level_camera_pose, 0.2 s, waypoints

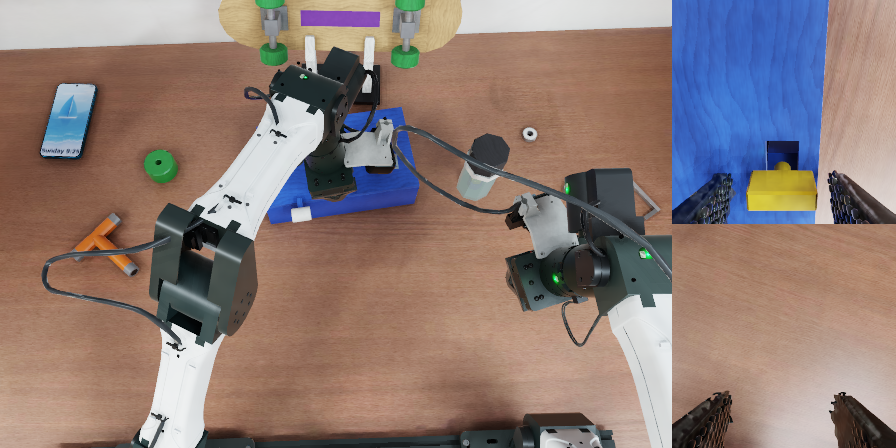R 250 717 209, -9 96 25, 95 0 31, 48. L -11 796 386, 13 99 2, 15 0 -99, 48. Camera 891, -1 93 37, 100 1 0
R562679302491596525595500531048 L497699347513599502515500401048

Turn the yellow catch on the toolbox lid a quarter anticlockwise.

L497699347513599502514500401005
